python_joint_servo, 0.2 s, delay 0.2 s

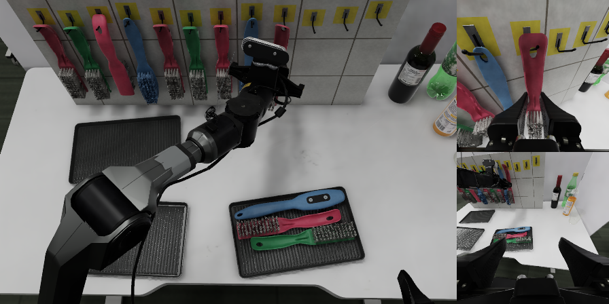R joints 7 1 -29 4 64 0, 102 -283 259, 86 16 -48, 13 -99 -10, 99. L joints -42 126 -102 -97 -22 93, 522 -61 225, 87 -31 -37, -35 -93 -5, 22. Camera -6 -2 853, 46 4 -89, 3 -100 -3
right.servo_j([0.114, 0.013, -0.506, 0.072, 1.111, -0.005])
right.gripper.move(0.099)
left.servo_j([-0.739, 2.197, -1.784, -1.692, -0.384, 1.615])
left.gripper.move(0.022)

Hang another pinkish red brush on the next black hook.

left.servo_j([-0.718, 2.218, -1.820, -1.735, -0.351, 1.655])
left.gripper.move(0.000)
